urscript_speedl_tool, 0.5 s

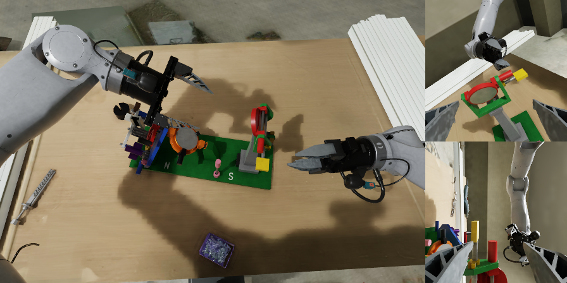R 177 500 214, -99 -8 -11, 8 -100 -1, 50. L -23 437 299, 91 35 -21, -36 41 -84, 74. Camera 757, 0 89 46, 100 0 0

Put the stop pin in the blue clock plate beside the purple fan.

speedl(in_tool([0.000, 0.000, 0.000, 0.00, 0.00, 0.00]), a=5) # right
rq_move(101) # right
speedl(in_tool([-0.263, 0.136, 0.102, -0.51, -0.76, -0.65]), a=5) # left
rq_move(27) # left
